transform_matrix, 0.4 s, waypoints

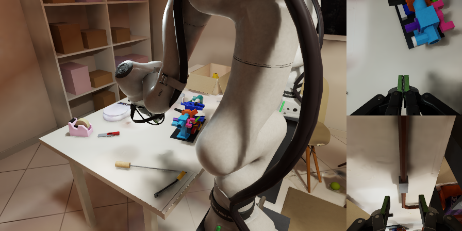R 255 -674 68, 2 49 -87, -99 10 3, 47. L 434 266 155, 9 -55 -83, -99 6 -14, 0. Camera -104 936 642, 49 -73 -48, -83 -55 -1
right matrix: -0.098 -0.995 0.023 0.255 -0.865 0.096 0.493 -0.674 -0.493 0.028 -0.870 0.068; gripper: 0.047
left matrix: -0.132 -0.987 0.086 0.434 -0.831 0.063 -0.553 0.266 0.540 -0.145 -0.829 0.155; gripper: 0.000

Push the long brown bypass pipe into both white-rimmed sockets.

right matrix: -0.126 -0.991 0.036 0.256 -0.855 0.126 0.503 -0.678 -0.503 0.033 -0.864 0.065; gripper: 0.046
